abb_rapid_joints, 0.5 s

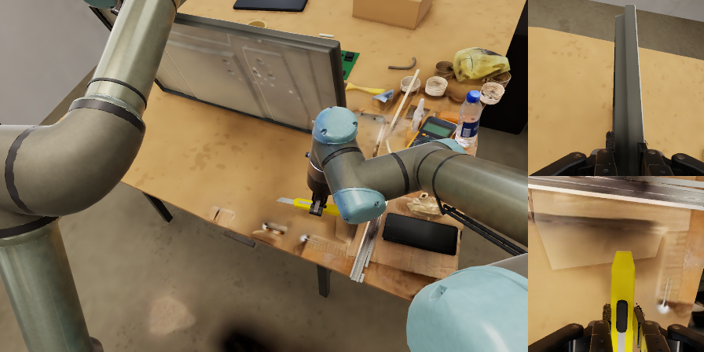R joints 109 -75 115 -136 -85 -58, 455 28 71, 6 13 -99, -98 21 -4, 23. L joints 86 -56 46 -103 -69 111, 821 484 391, 38 34 -86, 89 -37 25, 21. Camera 1 -2 851, 56 18 -81, 10 -98 -15
T_ROB_R: MoveAbsJ [109.5,-75.1,114.5,-136.1,-84.7,-57.7], vmax, fine, tool0;
T_ROB_R: g_MoveTo 23.0;
T_ROB_L: MoveAbsJ [86.5,-56.5,46.5,-102.9,-68.6,110.6], vmax, fine, tool0;
T_ROB_L: g_MoveTo 20.8;

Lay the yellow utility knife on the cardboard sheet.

T_ROB_R: MoveAbsJ [92.8,-91.9,132.7,-134.6,-82.8,-73.8], vmax, fine, tool0;
T_ROB_R: g_MoveTo 0.0;
T_ROB_L: g_MoveTo 0.3;
